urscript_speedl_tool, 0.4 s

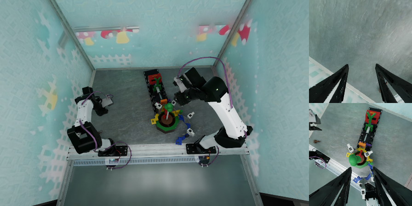R 122 596 356, -31 87 38, 85 7 53, 46. L -373 846 412, 8 96 25, 58 16 -80, 58. Camera 953, -1 88 48, 100 1 0

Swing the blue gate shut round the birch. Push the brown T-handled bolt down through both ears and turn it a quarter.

speedl(in_tool([-0.003, -0.016, 0.001, 0.03, 0.00, -0.17]), a=5) # right
rq_move(128) # right
speedl(in_tool([-0.044, 0.029, -0.008, -0.05, -0.14, 0.01]), a=5) # left
rq_move(92) # left
